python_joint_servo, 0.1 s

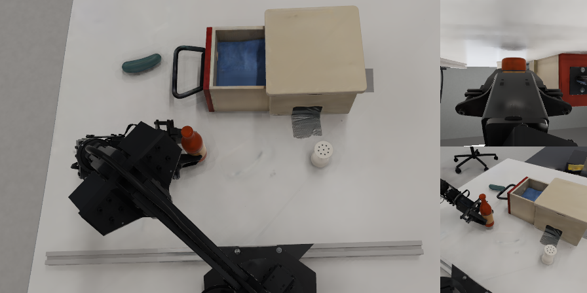R joints 51 35 19 -44 91 -25, 232 113 44, 15 -90 -42, 99 17 -1, 31. Camera -1 0 742, 32 9 -94, 3 -100 -9
arm.servo_j([0.889, 0.614, 0.340, -0.763, 1.581, -0.439])
arm.gripper.move(0.031)

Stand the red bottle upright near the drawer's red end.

arm.servo_j([0.887, 0.627, 0.340, -0.764, 1.556, -0.432])
arm.gripper.move(0.000)
